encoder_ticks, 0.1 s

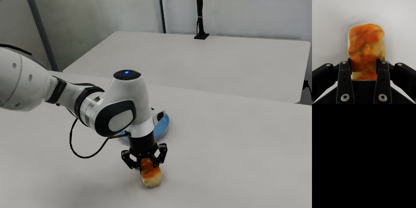R joints -7 10 -10 -127 2 137 -55, 524 -160 24, 0 0 -100, 60 -80 0, 39. Camera -12 -619 736, 67 49 -55, 51 -85 -13
1965,2159,1939,607,2070,3609,1422,39

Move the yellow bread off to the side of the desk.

1965,2157,1941,603,2069,3610,1424,0
